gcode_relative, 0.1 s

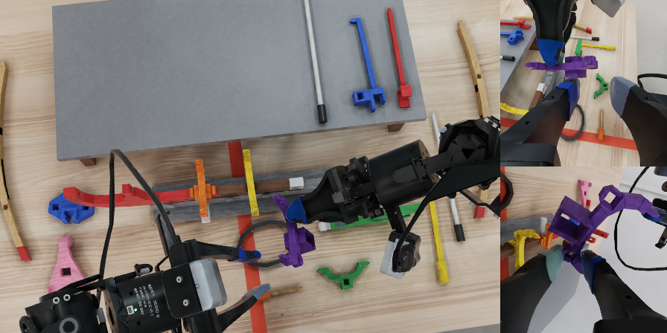R 244 -52 172, -13 86 -50, -23 46 86, 18. L 181 -2 212, 18 -92 -35, -98 -17 -5, 26. Camera 130 14 824, 26 -3 -97, -12 -99 0

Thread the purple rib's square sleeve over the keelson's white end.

T1 G91 G1 X-0.3 Y0.7 Z1.3 A0.2 B0.0 C0.3 S3.8
T2 G91 G1 X-0.2 Y-0.9 Z0.3 A0.3 B-0.1 C-0.2 S26.4
